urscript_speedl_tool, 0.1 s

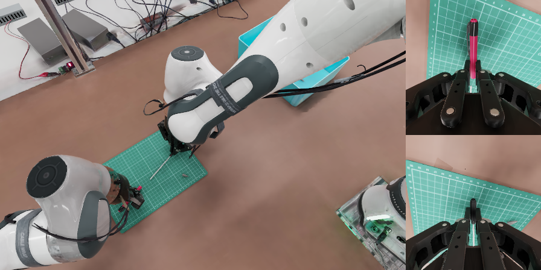R -85 732 338, -16 97 -20, 78 0 -62, 9. L -192 732 206, 15 97 21, -81 0 59, 9. Camera 764, 0 88 47, 100 0 0

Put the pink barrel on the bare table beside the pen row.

speedl(in_tool([-0.006, 0.000, 0.002, 0.00, 0.00, 0.00]), a=5) # right
rq_move(254) # right
speedl(in_tool([-0.006, 0.000, -0.001, 0.00, 0.00, 0.00]), a=5) # left
rq_move(255) # left
